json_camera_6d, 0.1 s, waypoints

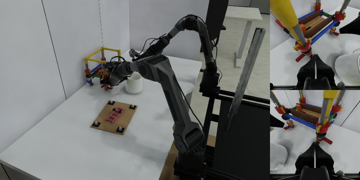R -55 -118 1267, -81 54 22, -13 -54 83, 0. L -128 -36 1133, -25 23 94, 93 -20 30, 0. Camera 643, 0 -84 -55
{"right": {"position": [-0.055, -0.118, 1.267], "rotation": [-0.572, -0.645, -0.507, -0.134, -0.537, 0.833], "gripper": 0.000}, "left": {"position": [-0.128, -0.036, 1.133], "rotation": [-0.252, -0.954, 0.165, 0.935, -0.196, 0.296], "gripper": 0.000}}

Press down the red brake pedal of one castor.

{"right": {"position": [-0.055, -0.118, 1.267], "rotation": [-0.578, -0.639, -0.508, -0.129, -0.543, 0.830], "gripper": 0.000}, "left": {"position": [-0.129, -0.025, 1.139], "rotation": [-0.246, -0.955, 0.164, 0.938, -0.192, 0.289], "gripper": 0.000}}
